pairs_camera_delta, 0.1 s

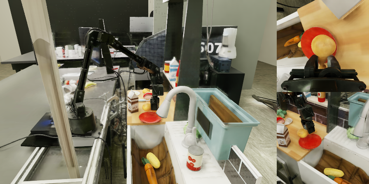R 71 67 798, 2 100 5, 24 -5 97, 19. Camera 543, -2 -93 -37

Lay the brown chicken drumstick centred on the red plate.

position x=-5 y=+2 z=-13 rotation rx=+0.3 ry=-5.9 rz=-2.8 grip=-6
